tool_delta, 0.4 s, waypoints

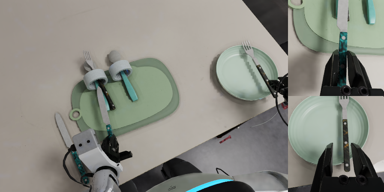R 375 589 278, -23 63 74, 96 1 29, 26. L -90 619 120, -4 63 78, 92 -28 27, 12. Camera 675, 0 93 37, 100 0 0

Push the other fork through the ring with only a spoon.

R499509497498499500501 L500500500500500500488
